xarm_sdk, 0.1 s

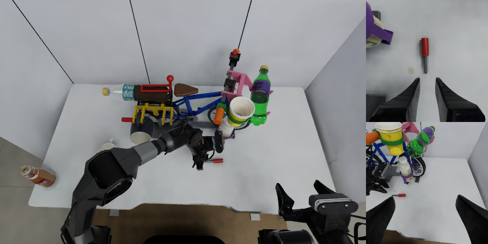R 125 -295 294, 88 9 -46, 10 -100 -1, 96. L 283 -69 81, 1 -27 -96, -100 -2 0, 23. Camera 1 -6 850, 49 2 -87, 3 -100 -1
right.set_servo_cartesian([124.9, -294.9, 294.1, -178.8, -62.5, 4.6])
right.set_gripper_position(815)
left.set_servo_cartesian([283.2, -68.8, 81.2, -179.7, -15.8, -88.9])
left.set_gripper_position(197)

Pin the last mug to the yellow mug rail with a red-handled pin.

right.set_servo_cartesian([124.8, -294.9, 294.1, -178.8, -62.4, 4.7])
right.set_gripper_position(821)
left.set_servo_cartesian([286.7, -70.0, 66.4, -179.8, -16.3, -88.5])
left.set_gripper_position(201)
